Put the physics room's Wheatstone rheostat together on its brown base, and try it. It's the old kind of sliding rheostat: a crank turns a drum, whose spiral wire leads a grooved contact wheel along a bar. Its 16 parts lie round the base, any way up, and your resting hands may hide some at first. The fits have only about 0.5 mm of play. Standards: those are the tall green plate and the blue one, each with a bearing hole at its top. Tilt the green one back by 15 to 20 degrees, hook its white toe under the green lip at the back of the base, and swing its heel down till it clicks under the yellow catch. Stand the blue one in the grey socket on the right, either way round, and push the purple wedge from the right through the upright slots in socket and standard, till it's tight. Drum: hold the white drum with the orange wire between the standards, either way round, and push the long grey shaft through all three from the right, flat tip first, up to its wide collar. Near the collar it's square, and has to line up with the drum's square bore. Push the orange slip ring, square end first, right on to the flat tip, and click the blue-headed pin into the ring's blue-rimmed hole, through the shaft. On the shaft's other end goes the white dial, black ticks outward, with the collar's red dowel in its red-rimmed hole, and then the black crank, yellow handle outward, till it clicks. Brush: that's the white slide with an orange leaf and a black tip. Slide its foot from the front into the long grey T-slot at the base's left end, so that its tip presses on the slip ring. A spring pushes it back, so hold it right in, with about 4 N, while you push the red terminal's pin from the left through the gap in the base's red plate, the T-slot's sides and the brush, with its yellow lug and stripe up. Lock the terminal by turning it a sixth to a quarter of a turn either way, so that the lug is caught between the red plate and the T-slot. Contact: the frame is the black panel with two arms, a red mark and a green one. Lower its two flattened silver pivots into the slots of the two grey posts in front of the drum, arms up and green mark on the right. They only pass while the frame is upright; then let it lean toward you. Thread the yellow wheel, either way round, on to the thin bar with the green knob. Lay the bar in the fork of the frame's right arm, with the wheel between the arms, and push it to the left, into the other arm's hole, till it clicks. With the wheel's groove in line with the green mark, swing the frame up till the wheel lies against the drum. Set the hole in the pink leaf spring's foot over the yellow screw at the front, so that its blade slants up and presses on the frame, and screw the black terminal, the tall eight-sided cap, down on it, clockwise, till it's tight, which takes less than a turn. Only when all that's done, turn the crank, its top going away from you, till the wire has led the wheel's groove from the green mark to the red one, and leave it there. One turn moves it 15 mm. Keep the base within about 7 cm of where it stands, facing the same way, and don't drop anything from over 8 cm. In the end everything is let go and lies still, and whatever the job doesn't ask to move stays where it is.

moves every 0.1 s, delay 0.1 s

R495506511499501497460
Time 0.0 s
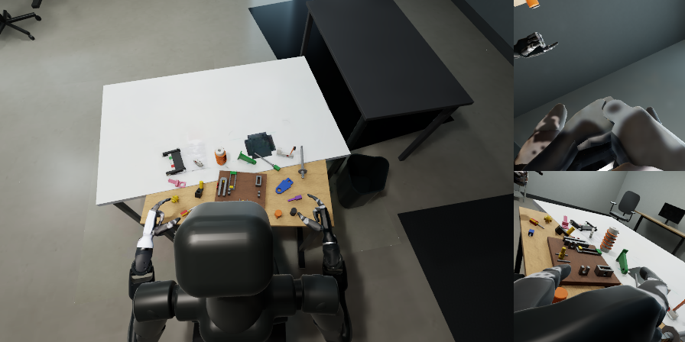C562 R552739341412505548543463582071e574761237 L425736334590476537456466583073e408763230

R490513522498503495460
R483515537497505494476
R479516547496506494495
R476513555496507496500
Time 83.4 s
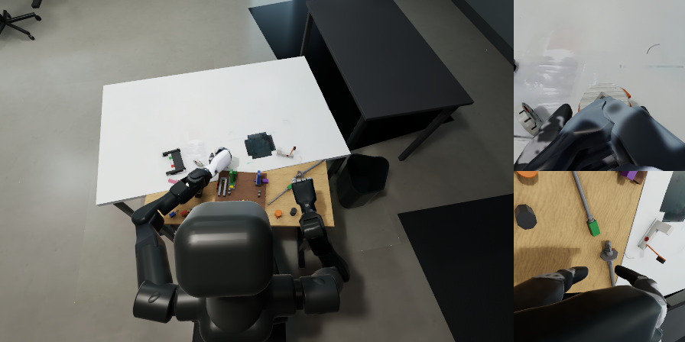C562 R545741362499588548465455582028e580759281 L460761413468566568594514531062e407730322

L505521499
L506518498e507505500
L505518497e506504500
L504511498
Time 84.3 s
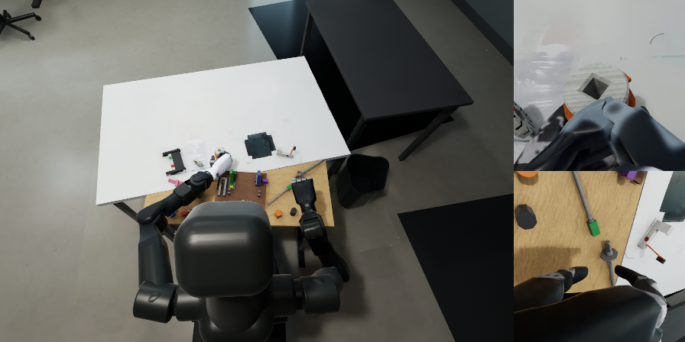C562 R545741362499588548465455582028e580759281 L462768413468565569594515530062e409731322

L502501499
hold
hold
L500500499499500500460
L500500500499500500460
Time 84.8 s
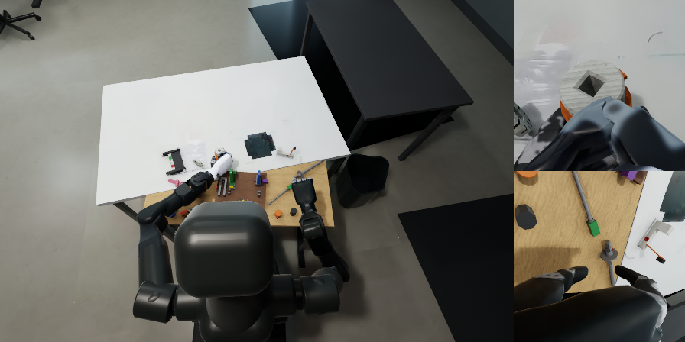C562 R545741362499588548465455582028e580759281 L462768413468565569594515530052e410731322

L500500500500500500460
L499500500500500500460
L500500500500500500460
hold
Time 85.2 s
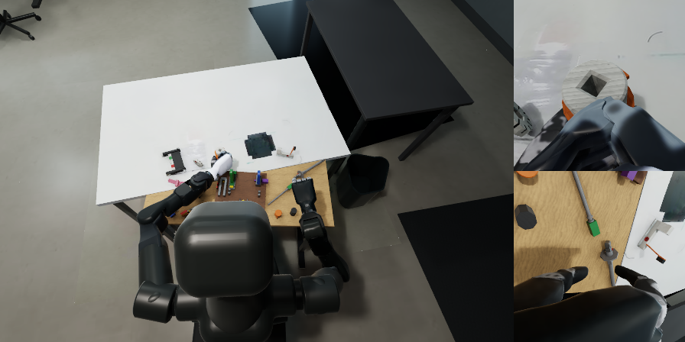C562 R545741362499588548465455582028e580759281 L462768413468565569594515530053e409731322

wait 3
L500491500
L500482500
L503470498499500497490
L503458498500498493490
L509452492499497485490
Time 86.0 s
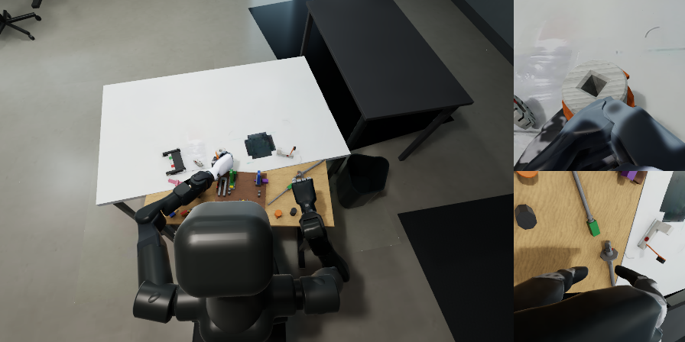C562 R545741362499588548465455582028e580759281 L464763410470569566595513530053e408730322

L515455484497496478490
L518464478495497475490
L518472474494498474490e492509491
L518480473494500475490e494513488
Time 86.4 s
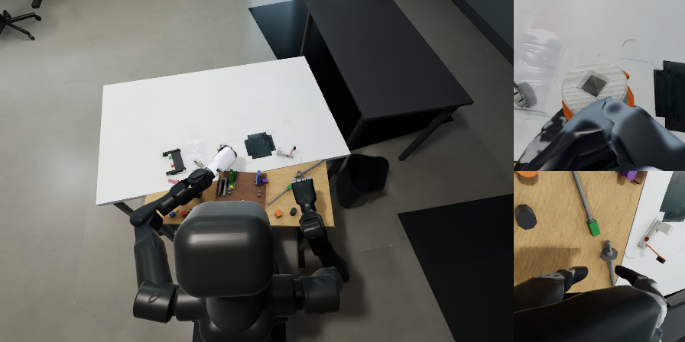C562 R545741362499588548465455582028e580759281 L472747403492580560593483534053e405730320

L518482473494501475490
L519487475495501474490
L522493476495501474490
L526497477495501473490
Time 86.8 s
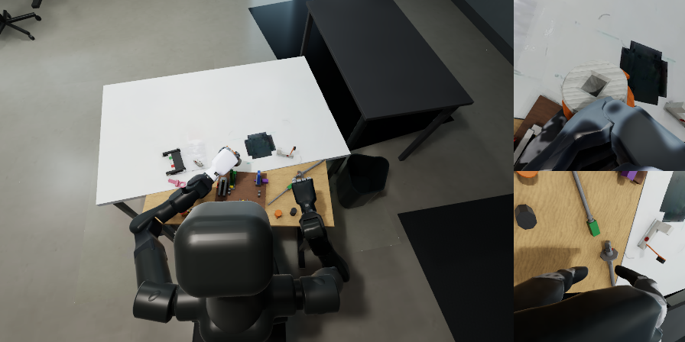C562 R545741362499588548465455582028e580759281 L479741394520581555582456535053e405738315

L527497478496501472490
L525498482496500472490
L522499484496499472490
L518500487496496473490e542542468
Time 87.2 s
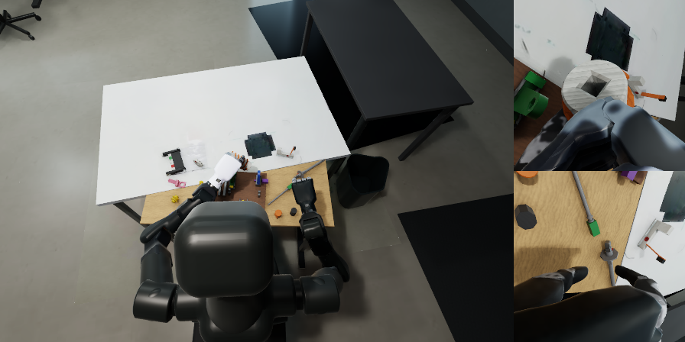C562 R545741362499588548465455582028e580759281 L488739388548571552561431537053e414750307

L514501490495494473490e549542463
L511508490494493472490
L509512490494493472490
L505518493495494480490e543523465
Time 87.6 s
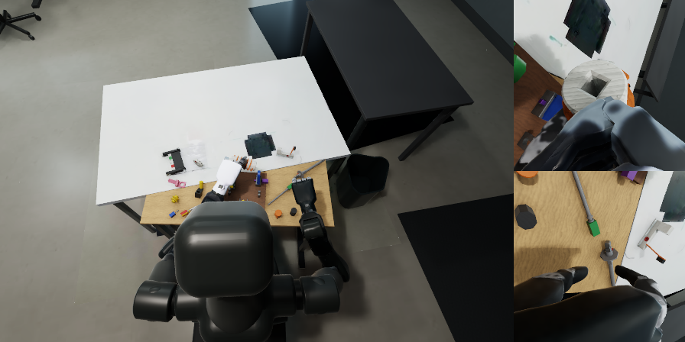C562 R545741362499588548465455582028e580759281 L492738385566552554530416544053e428762296

L503523495496495487490e538518469
L503521496497497492490
L504517497499499496490
L501508499
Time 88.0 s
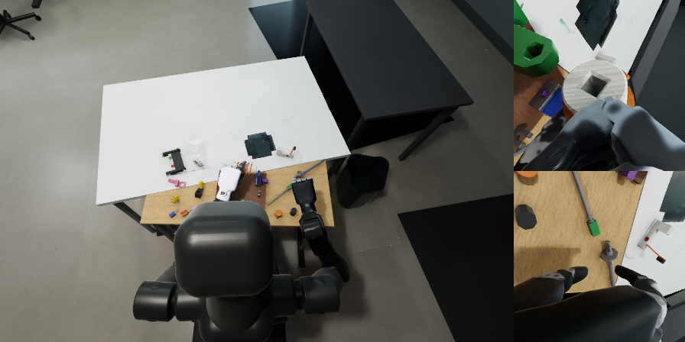C562 R545741362499588548465455582028e580759281 L493746384569547555519415549053e438767288

Le507502496
L500498501e507501497
L500497501
L501497500
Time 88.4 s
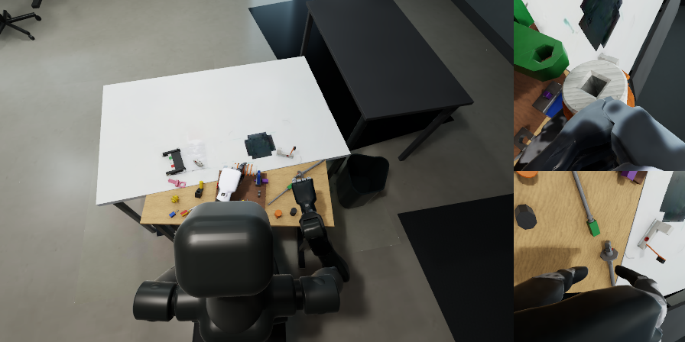C562 R545741362499588548465455582028e580759281 L493748384569546555519415549053e439767287

L500497500
L500497500
L500498500
hold
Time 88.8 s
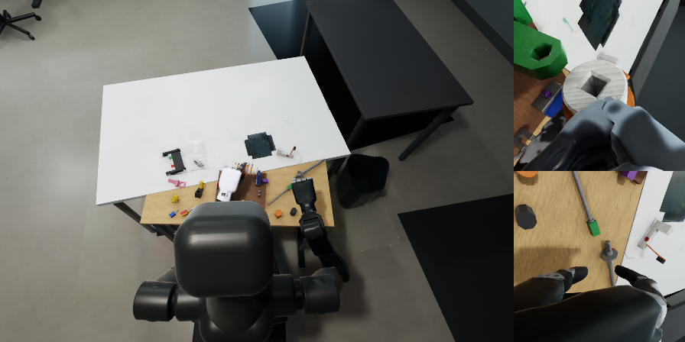C562 R545741362499588548465455582028e580759281 L493747384569546555518414548053e440767287

hold
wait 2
L500501501
L500503502500500501490
L500506501
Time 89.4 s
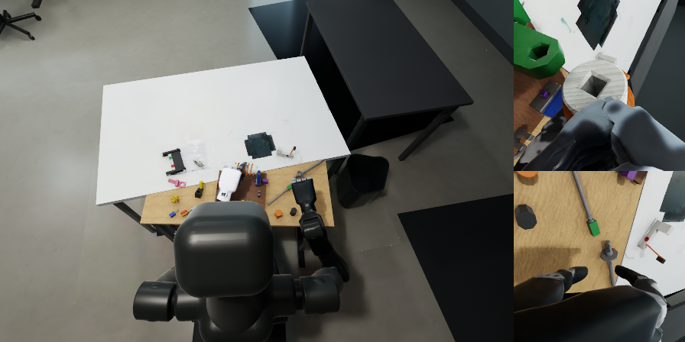C562 R545741362499588548465455582028e580759281 L493747384569546556518414548053e440767286

L501507500e508502495
L501507500e509502494
L501507500
L501510500
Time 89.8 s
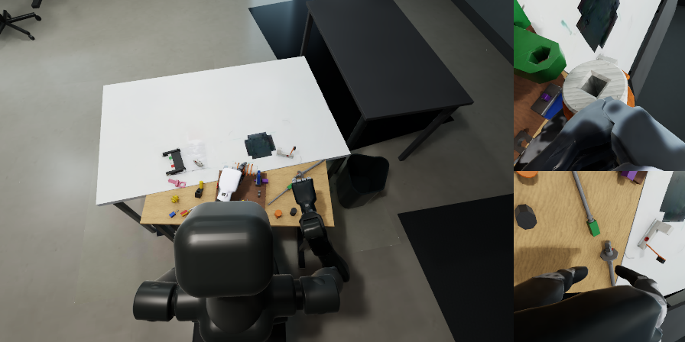C562 R545741362499588548465455582028e580759281 L493749384569546556519414547053e442768286

L500510500
L500510500
L500509500
L501510500
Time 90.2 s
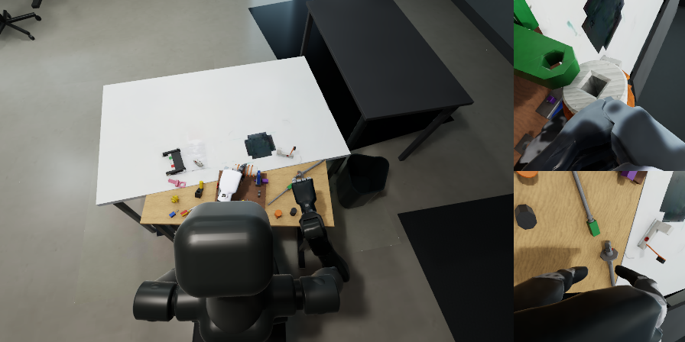C562 R545741362499588548465455582028e580759281 L493751384569546556519414547053e442768285

L501509500
L501510500
L501510500
L501509499
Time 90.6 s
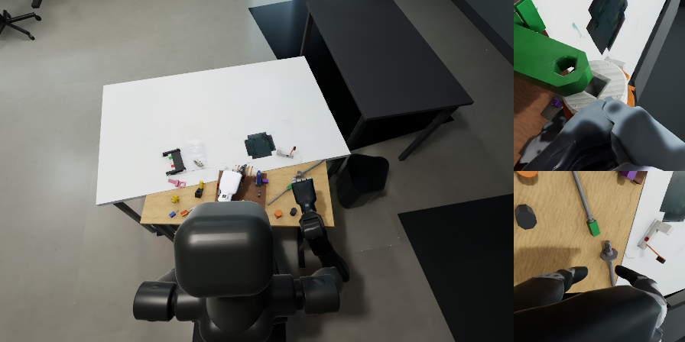C562 R545741362499588548465455582028e580759281 L493754384569546556519414547053e442768285

L501508499
L501508499
L501508500
L501508500
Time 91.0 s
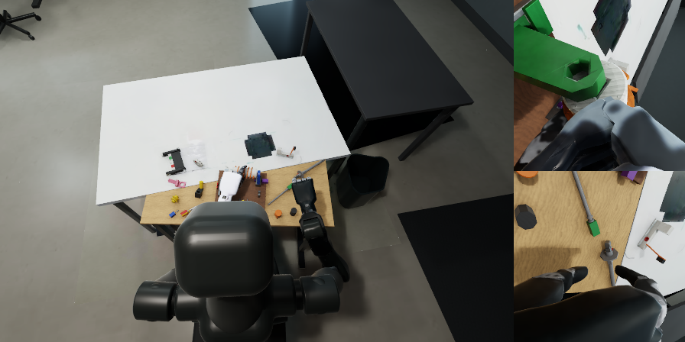C562 R545741362499588548465455582028e580759281 L493756384569546556519414547053e442768284

L501505500
L501504499
L501502499
L501502499
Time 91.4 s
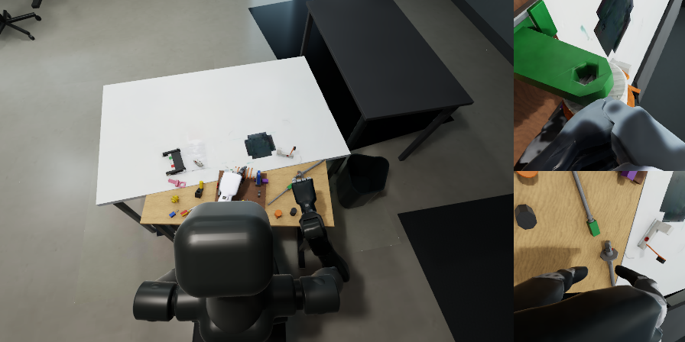C562 R545741362499588548465455582028e580759281 L493757384569546556519414547053e442768284

L501502500
L502502500
L501502500
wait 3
R490504509495493497493
R481507518490486493493
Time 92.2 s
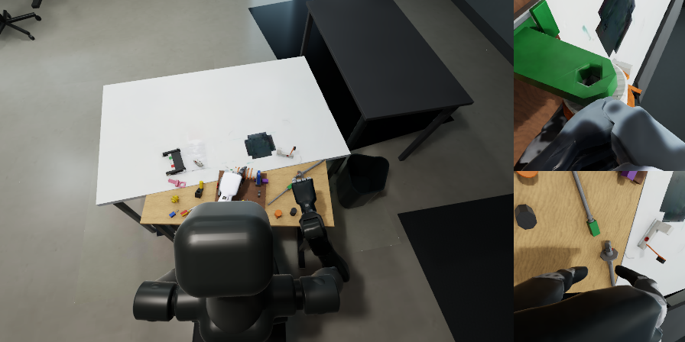C562 R544742362498589545463457582028e581757285 L493758384569547556519414548053e442768284

R483505525487484488500
R488501527486484486500
R497497525486486485500
R504494523486489483500e525444550
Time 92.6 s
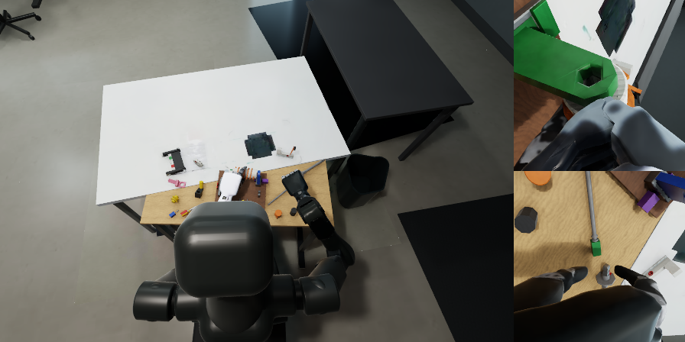C562 R537748368504597524439484577027e586746299 L493758384569547556519414548053e442768284

R510490519485490482500e531430549
R515486518485491481500
R518482519486492481500
R513484517485491482500e506427539
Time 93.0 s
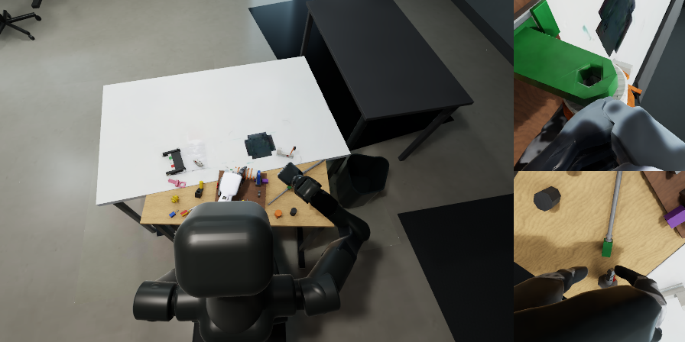C562 R539749371524597500427518566027e592725315 L493758384569547556519414548053e442768284

R508495521484492482500
R504503527485494482500
R502519532487499481500e461470537
R501530535489502480500e451482535
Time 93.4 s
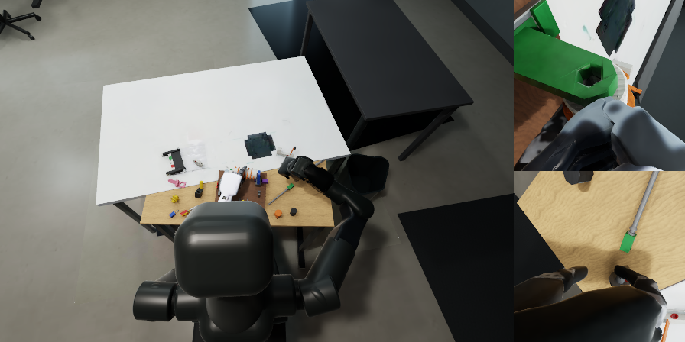C562 R544755378548585481432551553027e586708328 L493758384569546556519414548053e442768284

R503527532494503482500
R503522527498502485500
R502516519500501489500
R502513513500501491500e478489511
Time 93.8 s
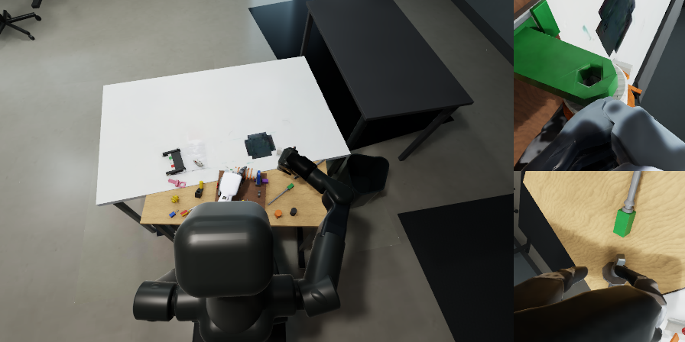C562 R547765388564572474447567552027e573705335 L493758384569546556519414548053e442768284

R500506507500500496500e487488508
R500497506
R498495505
R499498502
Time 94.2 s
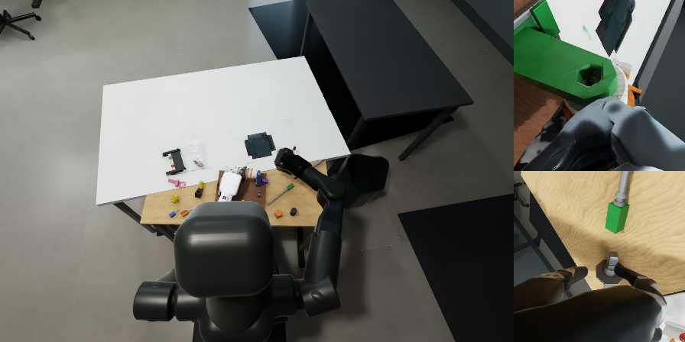C562 R548767389568569474449569551027e569704337 L493758384569546556519414548053e442768284

R499499502
R499498501
R500499501
hold
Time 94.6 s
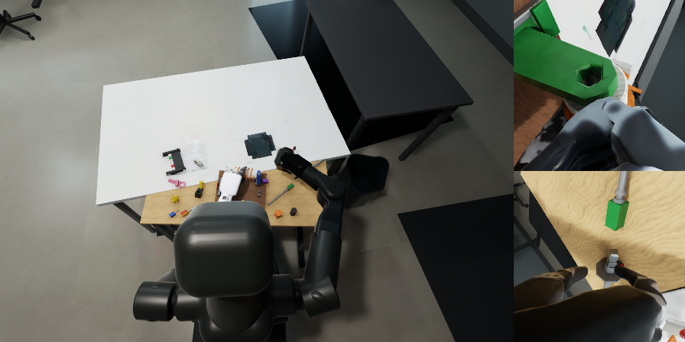C562 R548767389568569474449569552027e569704338 L493758384569546556519414548053e442768284

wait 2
R505505504500500497500
R510511507501501494500
R512517504500501494500
R511522498499500497500e497500501
R511521495e501497500
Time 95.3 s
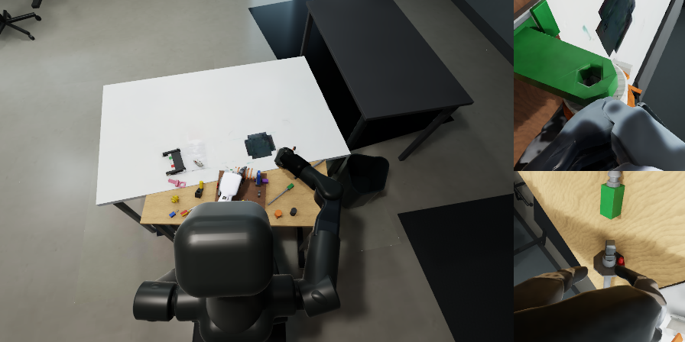C562 R551772392570566475453570553027e567704338 L493758384569546556519414548053e442768284

R513515496
R512509499
R510509498500501499500
R508506498e501496501
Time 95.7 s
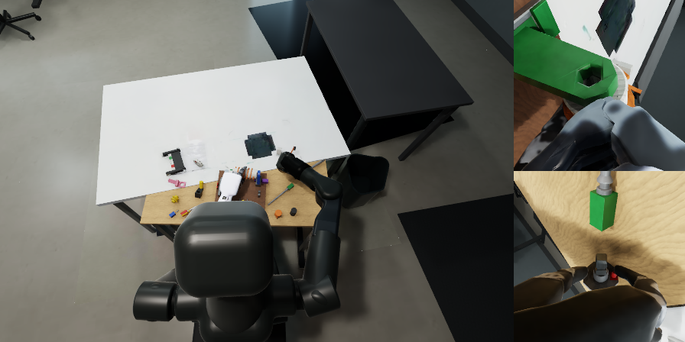C562 R554776391571565475453571553027e567704338 L493758384569546556519414548053e442768284

R505504498e500495501
R504500500
R502499500
hold
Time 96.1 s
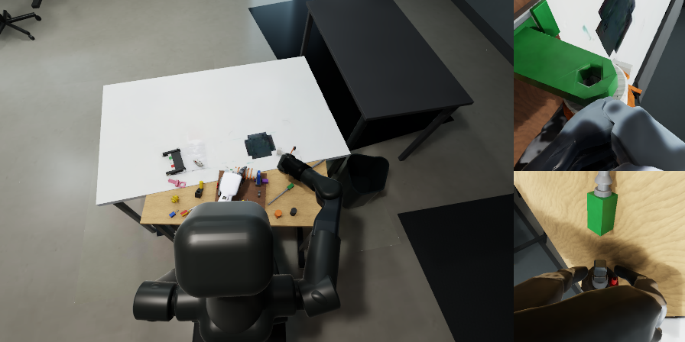C562 R555778390572565474454572553027e567704338 L493758384569546556519414548053e442768284

R502500500
hold
hold
R500500500500500500475
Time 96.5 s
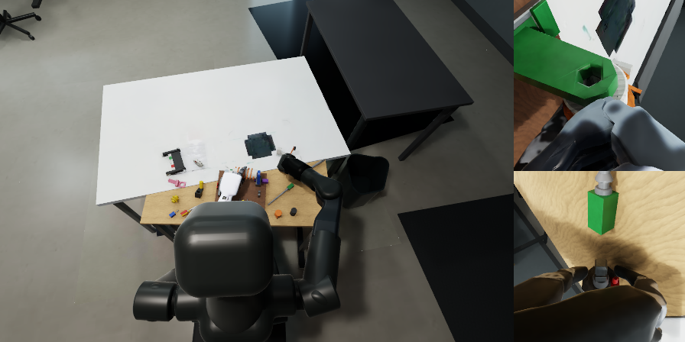C562 R555778390572565474455572553027e568704338 L493758384569546556519414548053e442768284

R500500500500500500475
R500500500500500500494
R500500500500500500494
R500500500500500500494
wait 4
R500491500
R500482500
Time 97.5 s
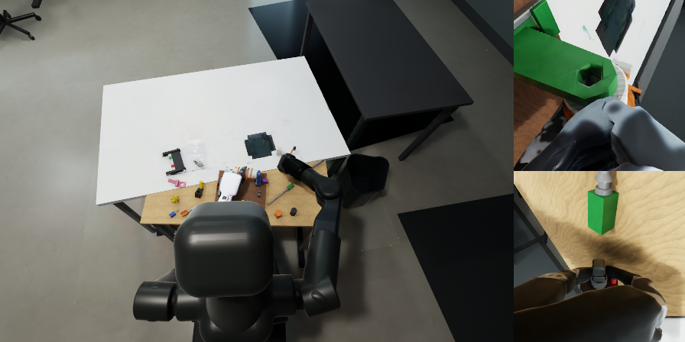C562 R555777390572565474455572553011e568702338 L493758384569546556519414548053e442768284

R495470499500501503494
R488464498499501507494
R474459493498501516494e513464500
R465458487496502522494e515462498
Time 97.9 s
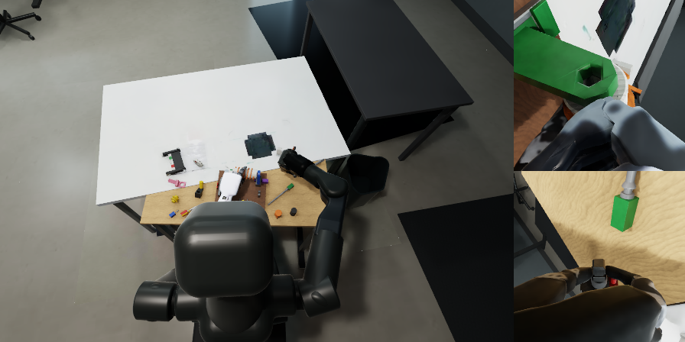C562 R549767386562571468447569550011e572696338 L493758384569546556519414548053e442768284

R464454485496502523494
R465455483496503523494
R466456480495503524494
R468457477493504524494
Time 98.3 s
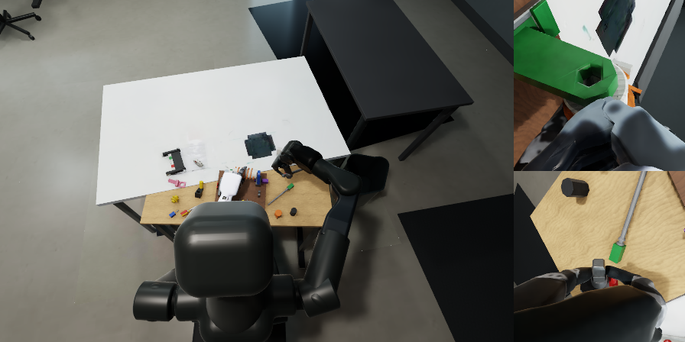C562 R533751377535584459428552546011e578686336 L493758384569546556519414548053e442768284

R472456477493505523494e520482489
R475456477493506523494e520483488
R480455481493507522494
R483455482493509522494
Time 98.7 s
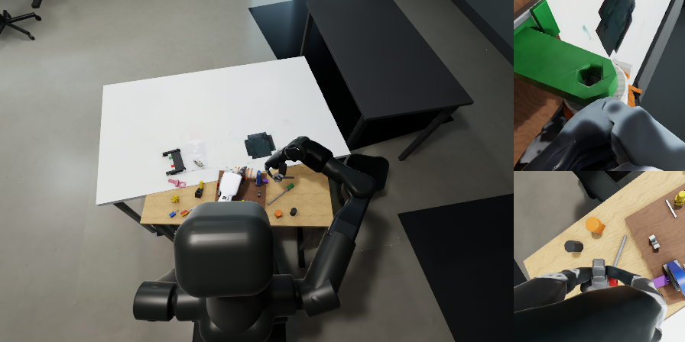C562 R521734367503584445418534547011e585682332 L493758384569546556519414548053e442768284

R487458486493511521494
R491461489492512521494
R499467495492515520494
R503471499492517518494
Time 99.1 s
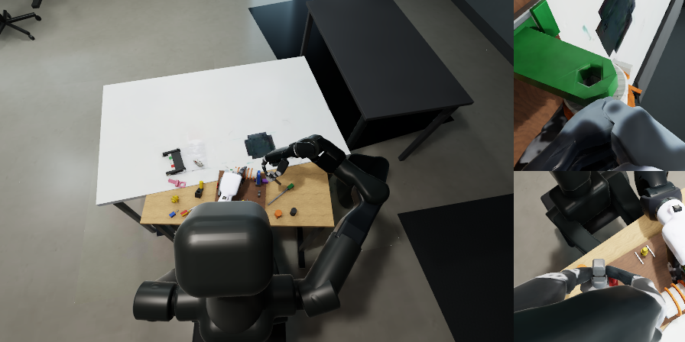C562 R515716362470573438419515557011e593681327 L493758384569546556519414548053e442768284

R510475505492519517494
R513478509492519516494
R519484514492521515494
R522487516491521514494
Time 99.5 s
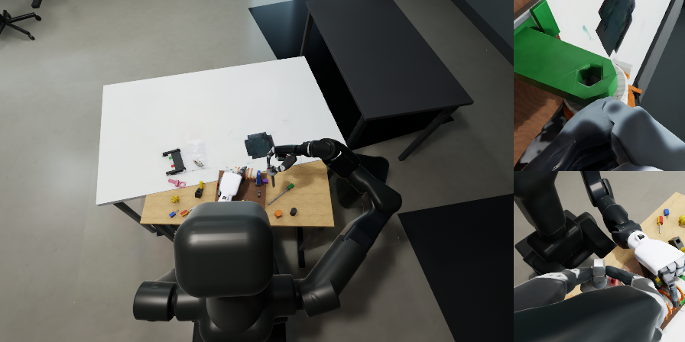C562 R518706366439554442434506575011e601683321 L493758384569546556519414548053e442768284

R527492518491522512494
R529495520492523511494e518498479
R533499522492523511494e518496479
R536501522492523509494
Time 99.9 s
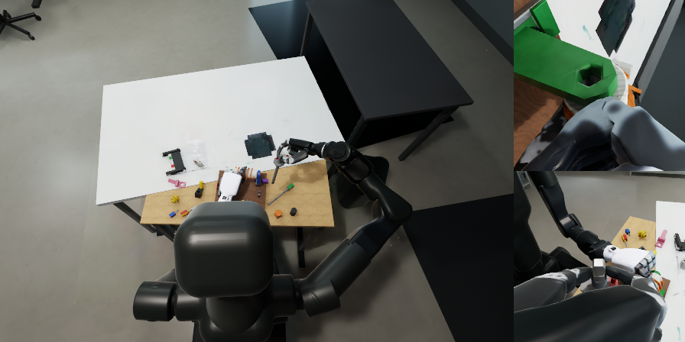C562 R527701375416535459458507591011e607684314 L493758384569546556519414548053e442768284

R539504522492524509494
R541508522491524509494
R543512520491524509494e513498481
R544515519491524508494e511495482
